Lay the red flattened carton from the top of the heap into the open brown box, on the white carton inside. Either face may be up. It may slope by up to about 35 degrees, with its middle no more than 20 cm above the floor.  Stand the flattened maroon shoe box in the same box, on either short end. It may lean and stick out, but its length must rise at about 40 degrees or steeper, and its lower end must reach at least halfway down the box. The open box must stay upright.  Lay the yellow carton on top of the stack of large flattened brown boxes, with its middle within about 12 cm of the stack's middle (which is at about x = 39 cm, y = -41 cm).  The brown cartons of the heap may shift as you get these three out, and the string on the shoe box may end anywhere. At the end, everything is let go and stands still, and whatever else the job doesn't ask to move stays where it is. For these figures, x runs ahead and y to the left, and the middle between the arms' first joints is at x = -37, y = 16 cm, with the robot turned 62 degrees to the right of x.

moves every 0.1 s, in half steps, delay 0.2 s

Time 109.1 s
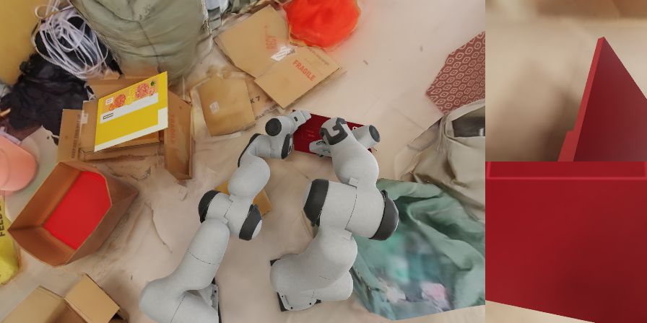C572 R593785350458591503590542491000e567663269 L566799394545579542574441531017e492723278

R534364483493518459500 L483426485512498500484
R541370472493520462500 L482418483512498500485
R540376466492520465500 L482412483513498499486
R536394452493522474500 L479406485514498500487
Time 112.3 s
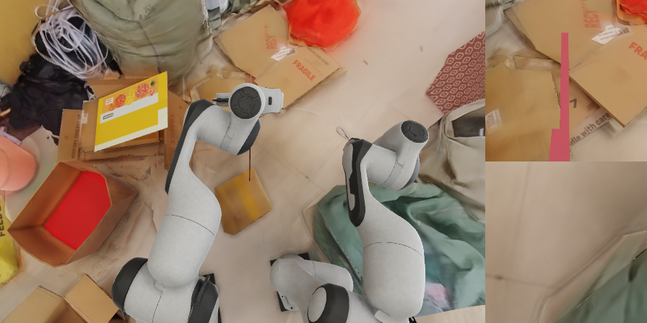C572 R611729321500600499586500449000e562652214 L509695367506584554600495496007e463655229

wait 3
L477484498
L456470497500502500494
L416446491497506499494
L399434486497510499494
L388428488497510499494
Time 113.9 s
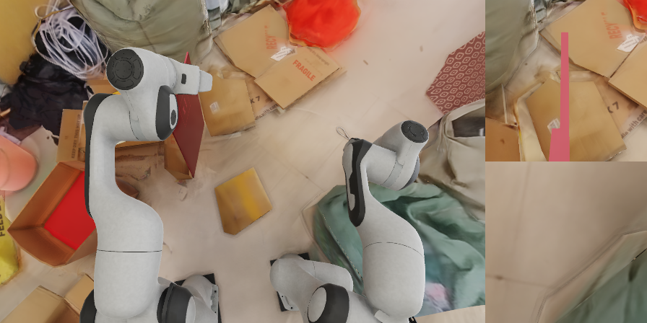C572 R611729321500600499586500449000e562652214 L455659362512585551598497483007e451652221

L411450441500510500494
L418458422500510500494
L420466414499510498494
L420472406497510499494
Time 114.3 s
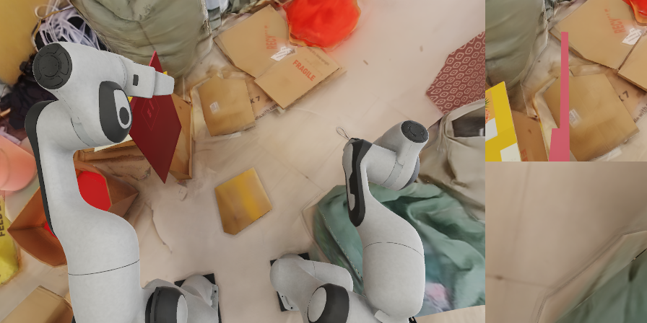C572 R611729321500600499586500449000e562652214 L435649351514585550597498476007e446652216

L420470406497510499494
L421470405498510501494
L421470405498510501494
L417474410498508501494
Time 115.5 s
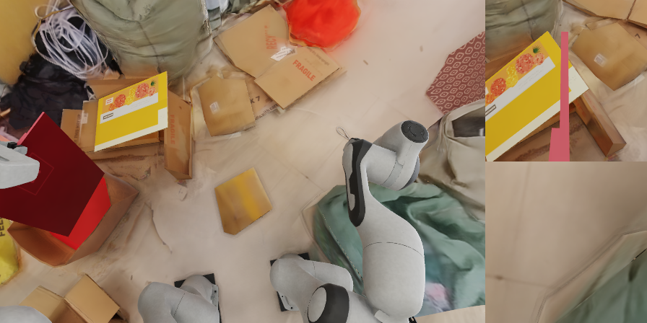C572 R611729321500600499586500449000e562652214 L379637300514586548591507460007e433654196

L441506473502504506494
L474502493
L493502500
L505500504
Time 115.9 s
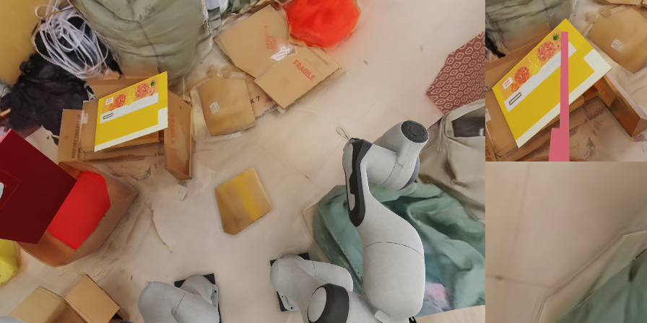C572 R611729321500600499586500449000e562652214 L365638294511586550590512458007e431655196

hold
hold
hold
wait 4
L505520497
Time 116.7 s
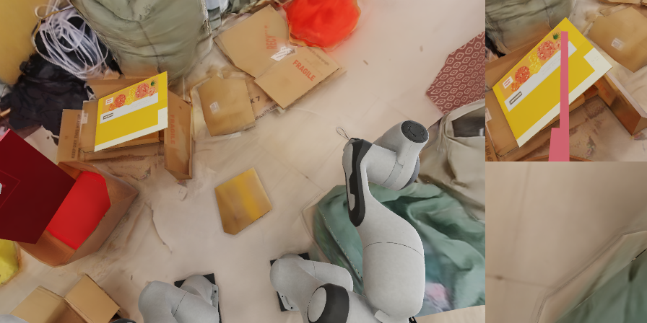C572 R611729321500600499586500449000e562652214 L366638294512586549590512458006e431655195

L508538495501500502494
L517572489503500505494
L524590485506500506494
L531602485504500507494
L529600486504500507494
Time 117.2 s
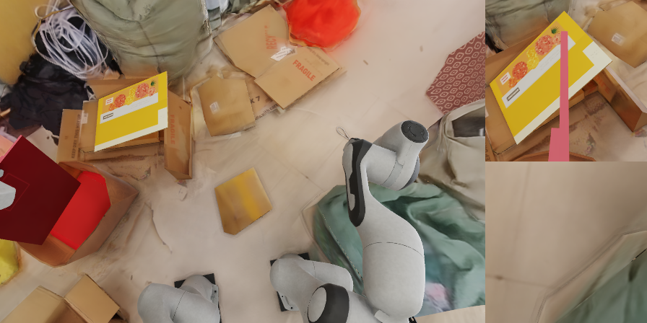C572 R611729321500600499586500449000e562652214 L368650292510586550590514458006e433657185

L529596486504500507494
L528596485504500507494
L529596482504500507494
L531596485504500507494
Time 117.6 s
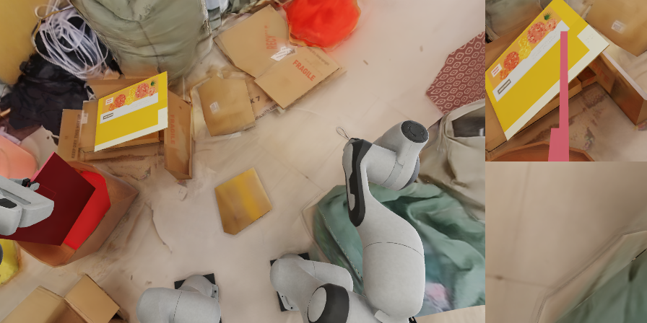C572 R611729321500600499586500449000e562652214 L373670290508585552589517458006e436662170

L532592487504500507494
L529592486504500507494
L528572485505500508494
L530556484505500508494
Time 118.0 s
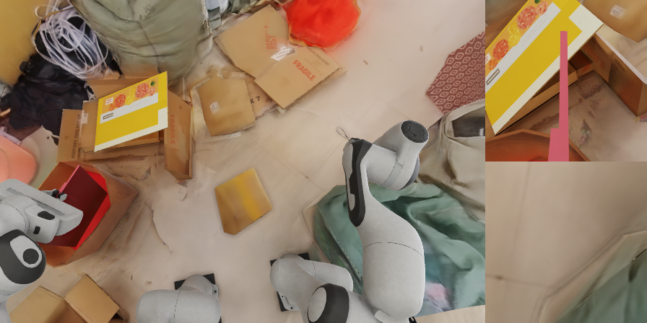C572 R611729321500600499586500449000e562652214 L379690287505585553588521458006e439667159

L530536484503500508494
L531530485503500508494
L529526486504500507494
L531528485504498507494
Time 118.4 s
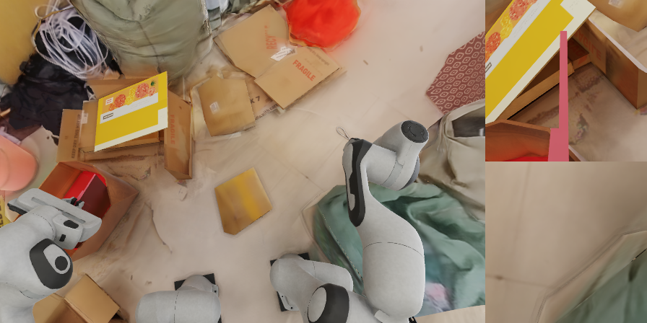C572 R611729321500600499586500449000e562652214 L384699284502584555588525459006e443671153

L524522485504500507494
L520518490502500506494
L511512495
L508506497
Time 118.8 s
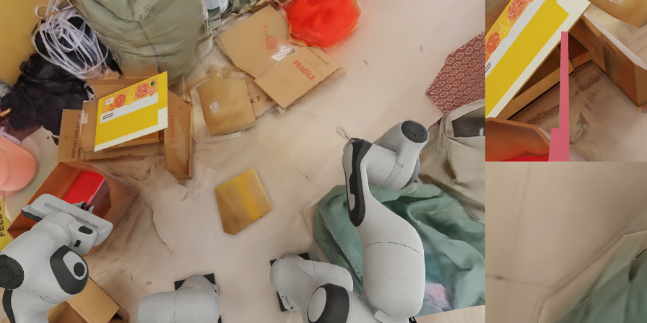C572 R611729321500600499586500449000e562652214 L388703282499582557587530460007e447675149

L504502500500500500540
L504502500500500500540
L504502500498500501534
L504502500499500503512
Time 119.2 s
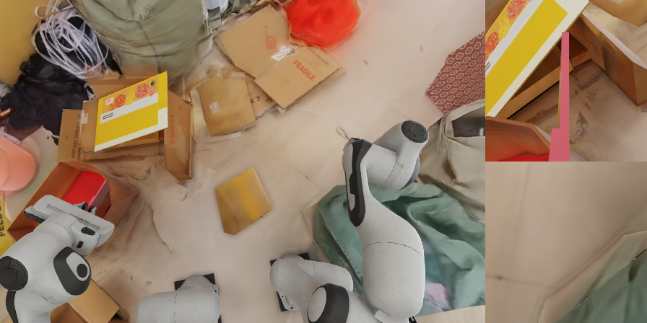C572 R611729321500600499586500449000e562652214 L389704281498582557587530460023e447675148

hold
hold
hold
hold
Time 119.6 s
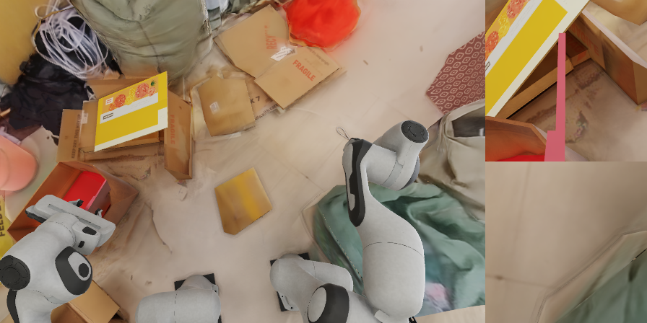C572 R611729321500600499586500449000e562652214 L389704281498582557586530460047e448676148

hold
L501490494
L501480487
L501456468
L502442458
L503428448
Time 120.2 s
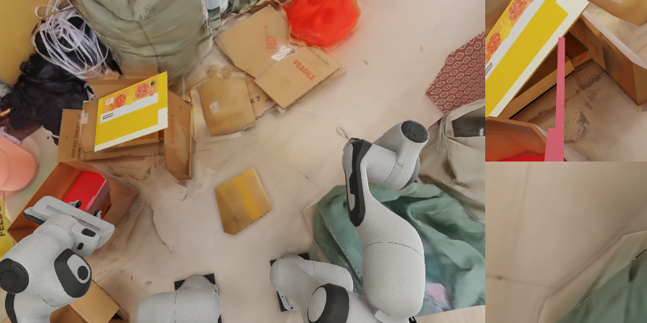C572 R611729321500600499586500449000e562652214 L389701280497582557586531460047e449677147

L503426448
L502440458
L502456470
L503484489
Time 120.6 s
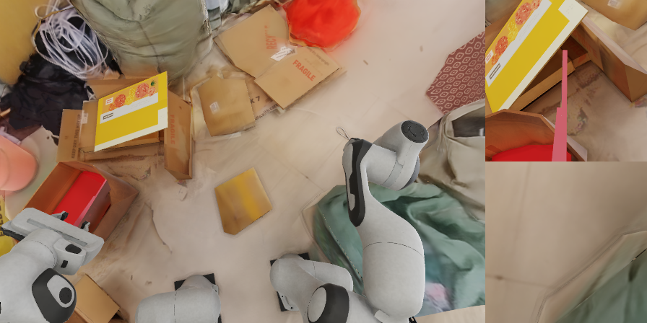C572 R611729321500600499586500449000e562652214 L390685268497582557586531460047e452681143

L501494497
hold
hold
hold
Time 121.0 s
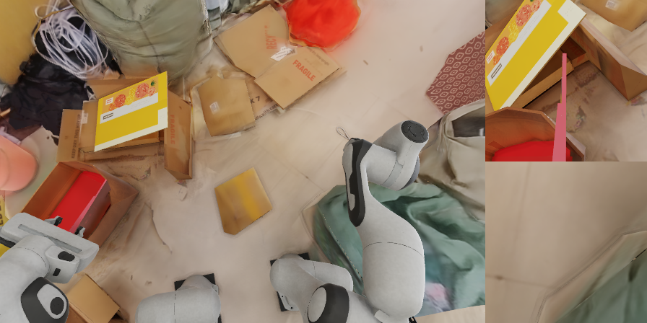C572 R611729321500600499586500449000e562652214 L390683267497582557586531460047e452682142

hold
hold
hold
hold
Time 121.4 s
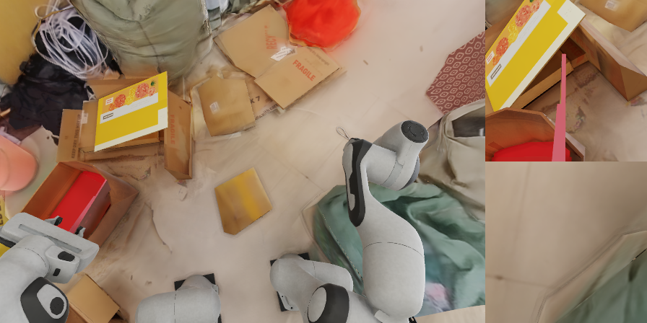C572 R611729321500600499586500449000e562652214 L390683267497582557586531460047e452682142

hold
hold
hold
hold
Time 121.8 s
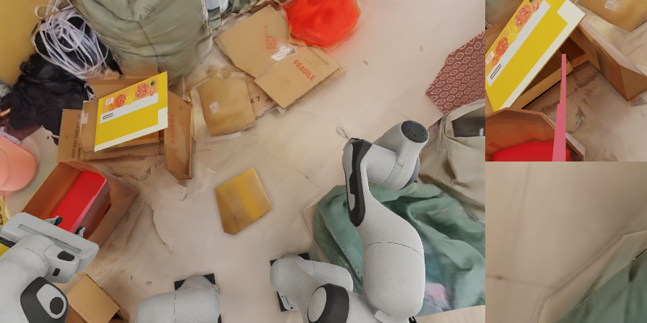C572 R611729321500600499586500449000e562652214 L390683267497582557586531460047e452682142

hold
hold
hold
hold
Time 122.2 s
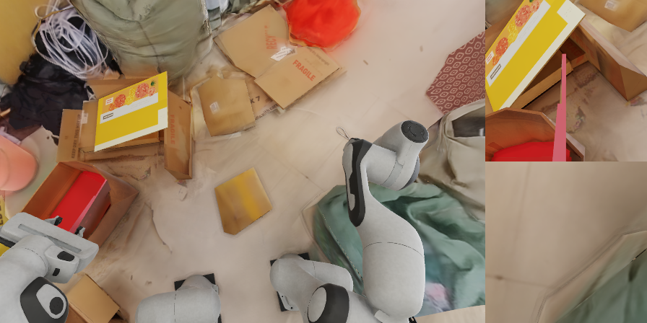C572 R611729321500600499586500449000e562652214 L390683267498582557586530460047e452682143

done
